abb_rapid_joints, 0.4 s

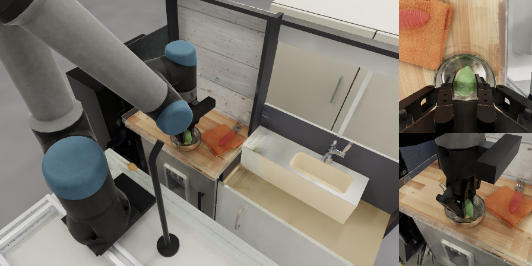R joints -202 -91 147 -147 -90 72, 338 8 31, 0 0 -100, -100 7 0, 29. Camera -123 -416 672, 55 44 -71, 62 -78 0
MoveAbsJ [-202.0,-90.8,147.3,-146.6,-90.0,72.3], vmax, fine, tool0;
g_MoveTo 29.3;

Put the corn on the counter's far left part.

MoveAbsJ [-200.4,-98.1,142.9,-134.9,-90.0,73.9], vmax, fine, tool0;
g_MoveTo 0.0;
